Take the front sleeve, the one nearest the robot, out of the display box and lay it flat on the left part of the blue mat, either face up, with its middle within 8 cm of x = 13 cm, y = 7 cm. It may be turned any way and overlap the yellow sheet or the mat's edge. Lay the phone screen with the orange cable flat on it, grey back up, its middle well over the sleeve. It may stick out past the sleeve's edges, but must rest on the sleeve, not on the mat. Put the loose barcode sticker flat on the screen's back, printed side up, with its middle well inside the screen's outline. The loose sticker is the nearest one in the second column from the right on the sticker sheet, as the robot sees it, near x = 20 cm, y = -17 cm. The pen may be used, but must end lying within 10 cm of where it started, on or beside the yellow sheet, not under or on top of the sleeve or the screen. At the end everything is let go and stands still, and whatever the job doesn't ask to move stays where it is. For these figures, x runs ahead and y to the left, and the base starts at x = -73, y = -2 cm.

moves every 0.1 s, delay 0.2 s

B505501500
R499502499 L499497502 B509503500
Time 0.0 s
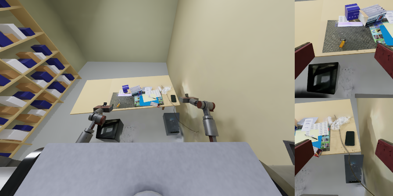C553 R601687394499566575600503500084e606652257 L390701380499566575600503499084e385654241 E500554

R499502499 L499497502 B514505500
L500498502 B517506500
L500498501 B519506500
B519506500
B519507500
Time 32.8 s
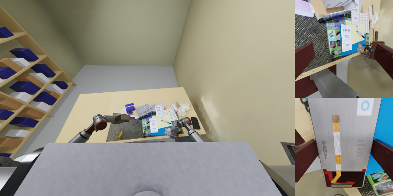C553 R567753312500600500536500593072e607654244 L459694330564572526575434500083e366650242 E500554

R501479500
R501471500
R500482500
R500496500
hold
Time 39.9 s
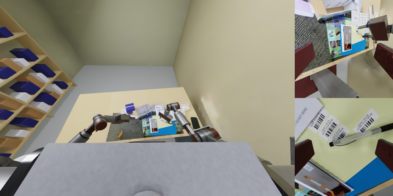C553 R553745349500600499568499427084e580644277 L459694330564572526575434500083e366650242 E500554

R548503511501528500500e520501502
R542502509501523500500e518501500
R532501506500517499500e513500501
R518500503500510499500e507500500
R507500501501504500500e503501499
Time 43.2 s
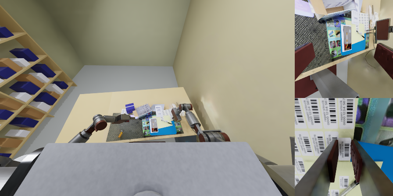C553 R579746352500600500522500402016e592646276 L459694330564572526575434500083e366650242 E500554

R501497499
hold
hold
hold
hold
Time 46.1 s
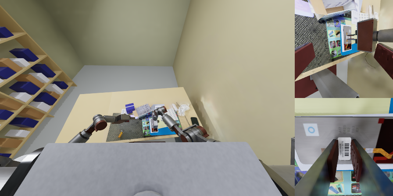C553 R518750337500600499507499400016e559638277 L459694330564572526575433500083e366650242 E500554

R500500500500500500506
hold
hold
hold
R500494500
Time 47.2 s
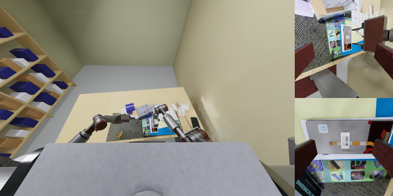C553 R520736338500600500507500400081e563642271 L459694330564572526575434500083e366650242 E500554

R530461499
R529466501
R526471500
R514484500
R504497499e507501503
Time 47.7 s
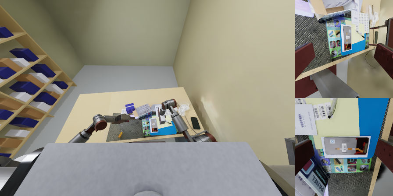C553 R534716338501600500507500400084e573647267 L459694330564572526575434500083e366650242 E500554

Re505500503
hold
hold
hold
hold
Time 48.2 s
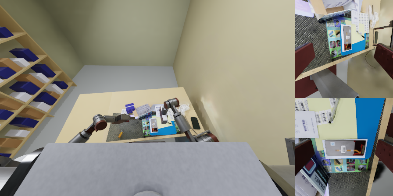C553 R535715337500600500507500400084e576648267 L459694330564572526575434500083e366650242 E500554

hold
hold
hold
hold
hold
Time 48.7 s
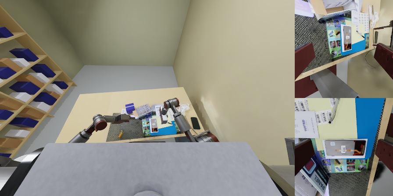C553 R535715337500600500507500400084e576648267 L459694330564572526575434500083e366650242 E500554

hold
hold
hold
hold
hold
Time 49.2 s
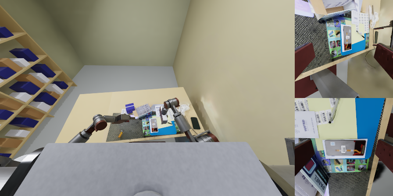C553 R535715337500600500507500400084e576648267 L459694330564572526575434500083e366650242 E500554

done
